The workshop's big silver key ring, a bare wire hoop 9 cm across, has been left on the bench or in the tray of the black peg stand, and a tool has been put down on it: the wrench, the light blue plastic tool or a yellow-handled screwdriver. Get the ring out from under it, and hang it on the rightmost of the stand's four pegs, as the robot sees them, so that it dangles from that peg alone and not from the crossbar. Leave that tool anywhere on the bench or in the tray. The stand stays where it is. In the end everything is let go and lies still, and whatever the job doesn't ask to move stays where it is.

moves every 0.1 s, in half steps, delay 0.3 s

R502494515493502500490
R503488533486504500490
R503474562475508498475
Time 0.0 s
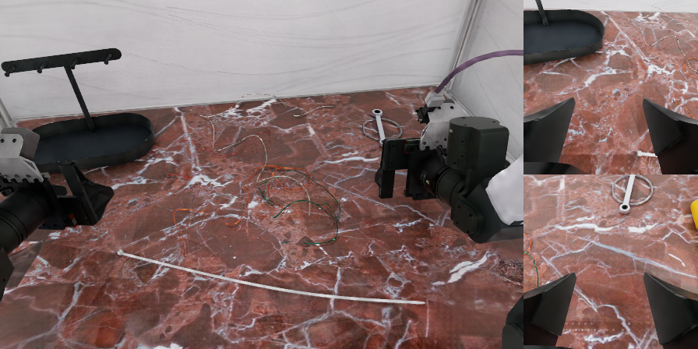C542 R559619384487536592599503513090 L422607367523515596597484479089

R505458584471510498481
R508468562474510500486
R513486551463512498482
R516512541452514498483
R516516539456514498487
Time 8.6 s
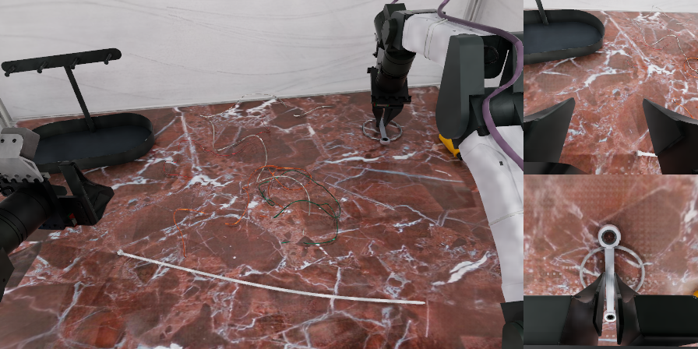C542 R564626437506590542599499489010 L422607367523515596597484479089

R499504487493500500491
R500506488493500500491
R499504487
R499496494
R498494499
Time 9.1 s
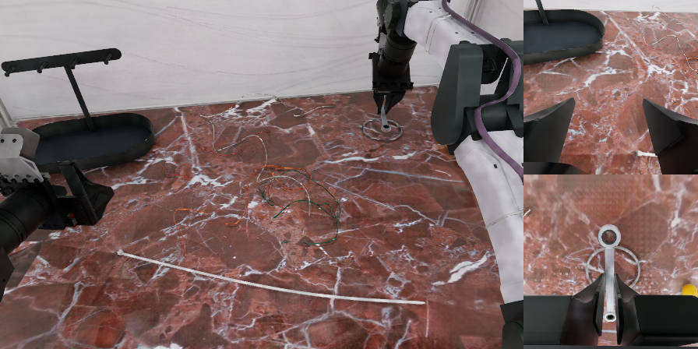C542 R564621439506590544599499489010 L422607367523515596597484479089

R498496499
hold
hold
hold
R481500493500496500491
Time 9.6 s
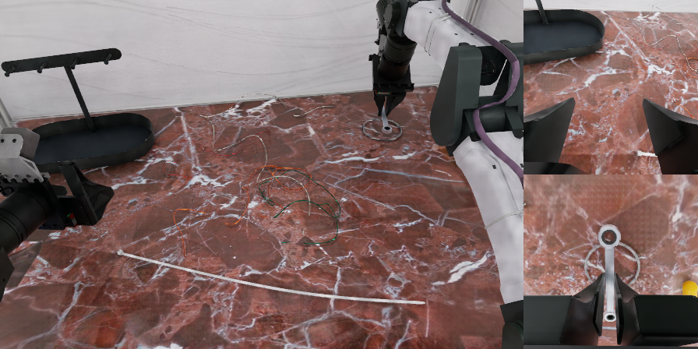C542 R564621438506591542599499489010 L422607367523515596597484479089

R463498488
R437488483504492500491
R412456493513488501491
R411436505519488503490
R407444507519488503490
R423458505518492502490
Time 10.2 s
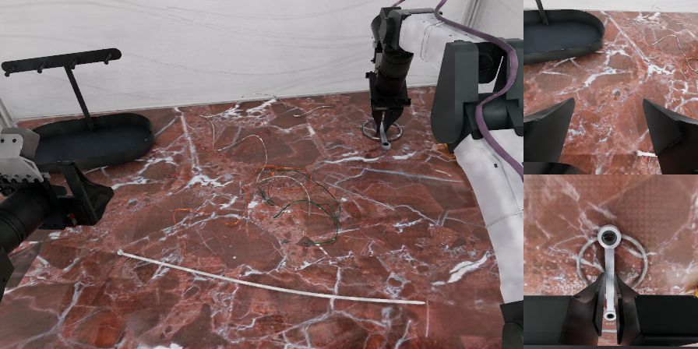C542 R562629432506594534600497491011 L422607367523515596597484479089

R436468500513496501490
R448466503513498501490
R462468511516500501490
R476472515516502501490
R486476517516502501490
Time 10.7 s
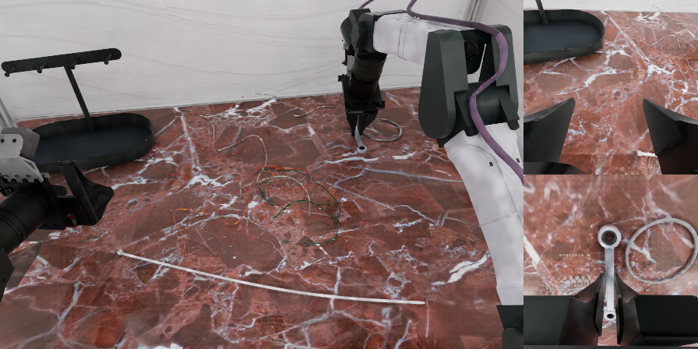C542 R547628429502593536600498500011 L422607367523515596597484479089

R490474520516502501490
R491480518516502501490
R491486518514502500490
R490492515512502500490
R490498515512502500490
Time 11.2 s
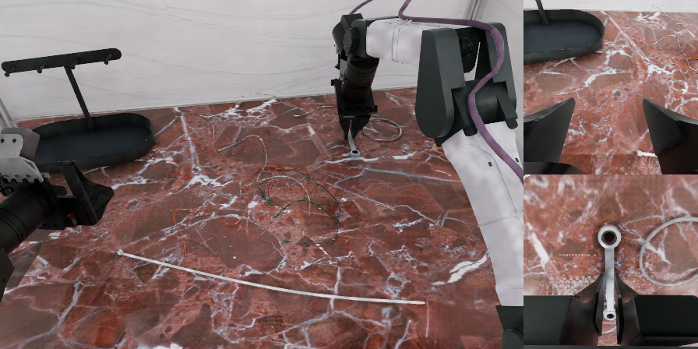C542 R544630429501593537600498501011 L422607367523515596597484479089

R490498512510502499490
R491498511508502498490
R489498510507502500524
R490498508507502500524
R491498506506502499522
